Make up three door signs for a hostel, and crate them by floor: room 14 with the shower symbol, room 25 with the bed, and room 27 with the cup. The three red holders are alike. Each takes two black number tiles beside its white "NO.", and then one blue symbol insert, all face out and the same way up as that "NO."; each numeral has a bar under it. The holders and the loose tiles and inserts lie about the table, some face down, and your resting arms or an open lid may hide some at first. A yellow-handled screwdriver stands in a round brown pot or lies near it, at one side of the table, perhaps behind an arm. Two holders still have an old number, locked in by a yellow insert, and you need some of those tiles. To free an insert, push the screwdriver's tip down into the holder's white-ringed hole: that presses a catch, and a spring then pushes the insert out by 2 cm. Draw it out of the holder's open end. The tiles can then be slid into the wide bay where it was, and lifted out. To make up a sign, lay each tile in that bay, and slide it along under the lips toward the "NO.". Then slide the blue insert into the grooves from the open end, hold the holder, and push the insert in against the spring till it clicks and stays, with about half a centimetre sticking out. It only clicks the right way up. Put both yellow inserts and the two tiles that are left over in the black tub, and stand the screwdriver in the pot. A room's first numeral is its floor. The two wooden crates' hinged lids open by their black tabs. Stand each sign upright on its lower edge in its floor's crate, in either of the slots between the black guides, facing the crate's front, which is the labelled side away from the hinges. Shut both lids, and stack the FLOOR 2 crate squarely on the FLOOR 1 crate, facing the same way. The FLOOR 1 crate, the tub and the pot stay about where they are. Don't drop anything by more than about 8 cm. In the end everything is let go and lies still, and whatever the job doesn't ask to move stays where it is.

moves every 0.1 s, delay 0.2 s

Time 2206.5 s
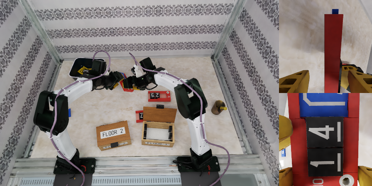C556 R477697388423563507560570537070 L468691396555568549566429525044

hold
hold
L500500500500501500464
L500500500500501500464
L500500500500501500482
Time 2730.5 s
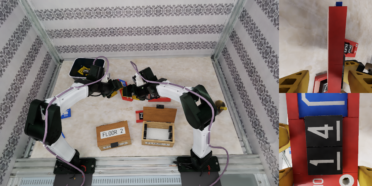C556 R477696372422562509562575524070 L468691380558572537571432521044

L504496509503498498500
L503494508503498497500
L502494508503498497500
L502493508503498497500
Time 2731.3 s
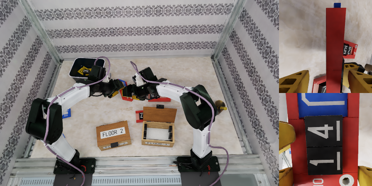C556 R477696372422562509562575524070 L469691381559571538570431521044

L500498502
hold
hold
hold
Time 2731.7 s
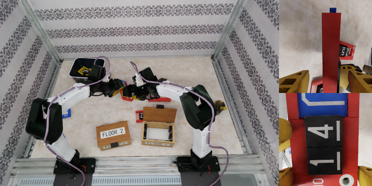C556 R477696372422562508562575524070 L469691382559571539569431521044

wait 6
L500499501500500500464
L500499501500500500464
L500498501500500500481
L500499500500500500492
L500499500500500500493
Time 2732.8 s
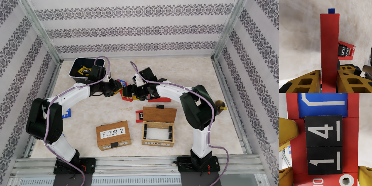C556 R477696372422562508562574524070 L469691382559570539569431521016

L500499500500500500493
hold
hold
R500500501500501500522
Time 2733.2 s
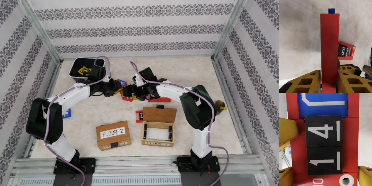C556 R477696372422562508562575524070 L469691382559570539569431521016

R500500500500500500522
R501501500500500500515
R502503498 L501496501
R502503498 L502494502
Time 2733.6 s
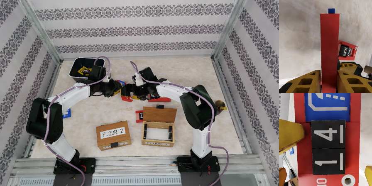C556 R477696372421561509561575525090 L469692381558572538570432522016

R502503498 L502494502
R511501495497500498500 L502495501
R519498492496499497500 L502495502
R528491492496499497500 L502495502
R532488492497500497500 L502495502
R531489493497500497500 L502495501
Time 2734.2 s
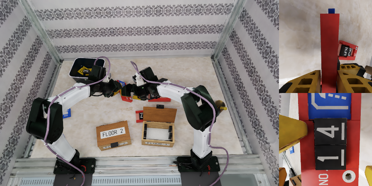C556 R478694372422561509562574526091 L469692381558572538570432522016

R524495491496499497500 L502495501
R518499491498499497500 L502496501
R516501492499500497500 L502496501
R513502493499501497500 L501496501
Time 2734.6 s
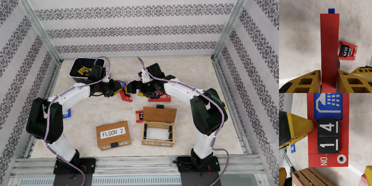C556 R486687372423562513563573527091 L469692382558572539570432522016

R508504496499501497500 L501497500
R503509498498501497500 L501497499
R501514498497500497500 L501498499
R499516499497500497500 L500498499
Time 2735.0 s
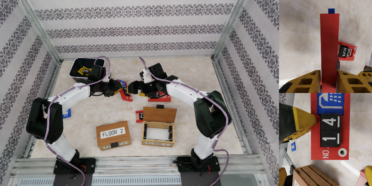C556 R487686370422561514562573529091 L469691382558571539569431521016

R497517499497500497500
R496517499497500497500
R497517499497500497500
R499517501496501497500
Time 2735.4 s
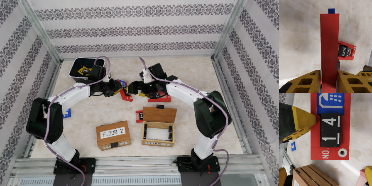C556 R487686370422561513562573529091 L469691382559571539569431521016

R500517502497501497500
R500517502497501497500
R500517502497501497500
R500516502497501497500
R500514501497501498500
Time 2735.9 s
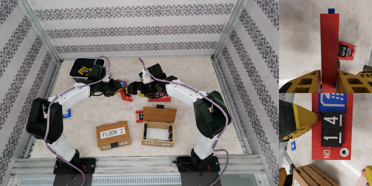C556 R487686370423562513563572529091 L469691382559571539569431521016

R500509500
R500503500
hold
hold
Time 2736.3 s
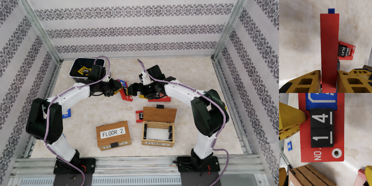C556 R487690370424564512564572527091 L469691382559571539569431521016

hold
R493502502498499501500
R486504503496498503500
R481506505496498503500
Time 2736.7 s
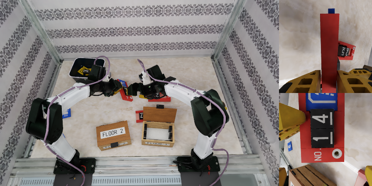C556 R487690370424564512564572526091 L469691382559571539569431521016

R480500506498498504500
R480491507500498505500
R483487507502498506500
R486487507502498506500
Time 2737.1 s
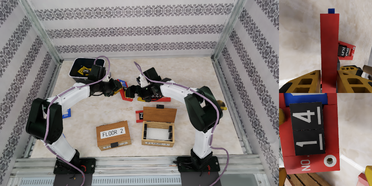C556 R483697370425566508566572522091 L469691382559571539569431521016

R487490505501498505500
R487493503501497504500
R486495501500497503500
R486497500500497503500
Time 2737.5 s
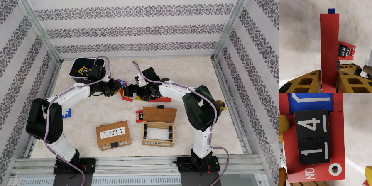C556 R481697372424564509564573523091 L469691382559571539569431521016

R487496499500497502500 L502501498
R488496499500497502500 L504500498
R489495499500497502500 L505499498
R489495498500497502500 L505499498
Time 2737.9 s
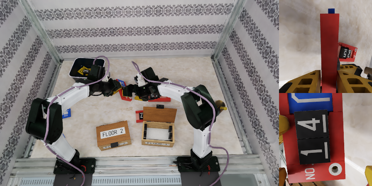C556 R480697372424564509564573523091 L468691382557572540570432522016

R490494498500497502500 L505499498
R490494498500497502500 L505499498
R492495498500498502500 L504499499
R499493501 L498501502
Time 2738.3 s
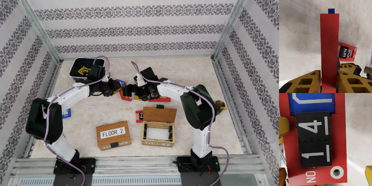C556 R477698371423564507563574524091 L470691381560570538569430520016

R502492504 L494502504501497502490
R503492504 L493503504501497502490
R502493503 L493503504501498502490
R502495502 L494503503500498502490
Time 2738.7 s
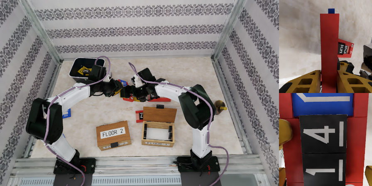C556 R476697370423563506563574524091 L471690381561569538568429519016

R502495502 L495504502
R502496502 L496504501
R501496501 L496503501
R500496501 L497503500
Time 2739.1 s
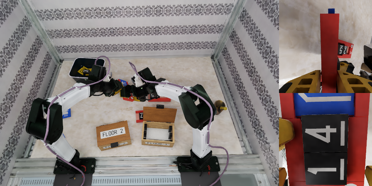C556 R477697371423563506562575524091 L471690381561570538568430519016

R500496500 L497503500
R500496500 L498503499
R500496500 L498502499
R500496500 L499502499
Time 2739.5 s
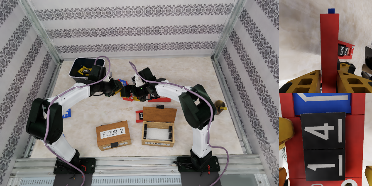C556 R477697371423563506562575524091 L470690382560570539569430520016

R500496500 L499502499
R500497500 L499502499
R500497500 L499502499
R500497500 L500502498
L500502498
L500502498
L500502498
